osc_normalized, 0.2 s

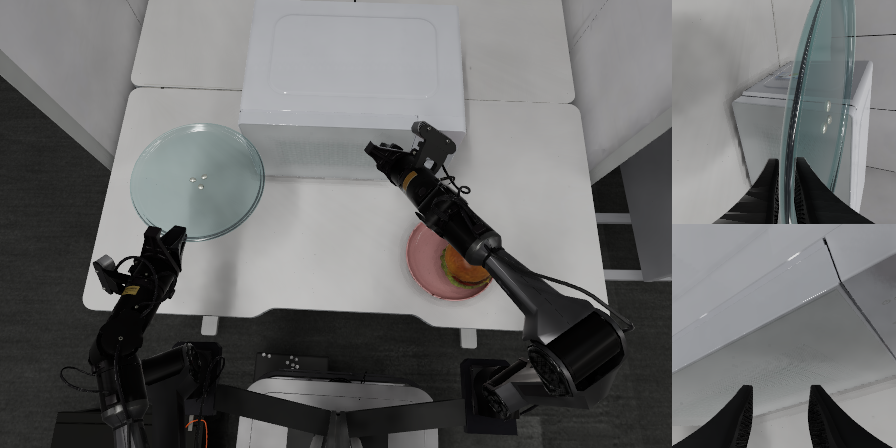R 413 -76 242, 72 30 -63, -18 -80 -58, 31. L 225 299 259, 88 -12 -46, 45 -11 89, 8. Camera 14 4 1000, 31 2 -95, 5 -100 -1

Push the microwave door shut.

[0.125, -0.019, -0.006, 0.012, -0.001, 0.002, 0.38, 0.025, 0.187, -0.100, 0.008, -0.018, 0.144, 1.00]
